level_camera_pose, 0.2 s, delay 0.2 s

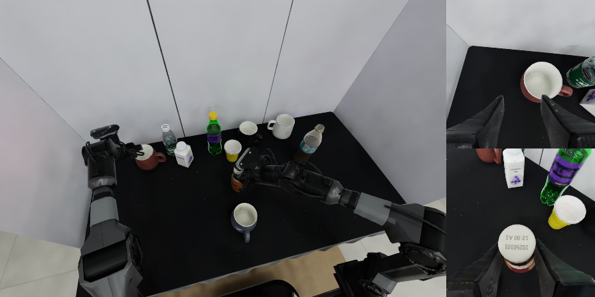R 58 594 307, -55 71 43, 57 -5 82, 37. L -354 591 381, -20 83 51, 93 -1 37, 45. Camera 758, 0 82 57, 100 0 0
R515648327445571543557495582037 L411648345480583551593499537045

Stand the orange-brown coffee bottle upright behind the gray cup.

R512653327441568543559499581000 L411648347479583552593500537046
